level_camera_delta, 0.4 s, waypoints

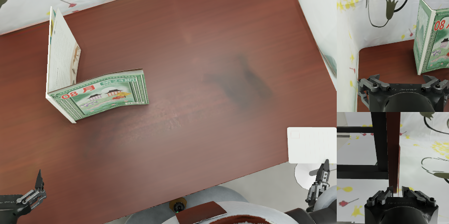R 417 1258 132, 26 1 97, 0 -100 2, 21. L -343 1073 98, -4 57 82, 100 2 4, 102. Camera 1256, 0 98 21, 100 0 0

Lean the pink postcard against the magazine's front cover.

R496497504502499501479
